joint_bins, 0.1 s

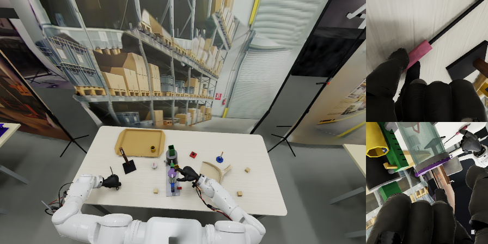R joints -75 -51 42 -91 -34 -33 -18, 386 11 170, -27 94 -20, -90 -32 -31, 43, tips 5 -109 207, 10 -165 201, -3 -123 128, 10 -123 116, 29 -121 107. L joints 71 -22 -42 -54 112 -29 65, 355 470 9, -4 0 -100, 58 -81 -2, 14, tips 5 135 215, 0 152 199, -14 122 126, 0 125 114, 14 123 106. Camera -74 -20 1255, 66 1 -75, 5 -100 3

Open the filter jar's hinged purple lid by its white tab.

127 125 127 129 126 130 127 97 128 128 128 128 128 128 128 128 128 128 128 128 128 128 128 128 128 128 128 128 128 128 12 128 128 128 128 128 128 128 128 128 128 128 128 128 128 128
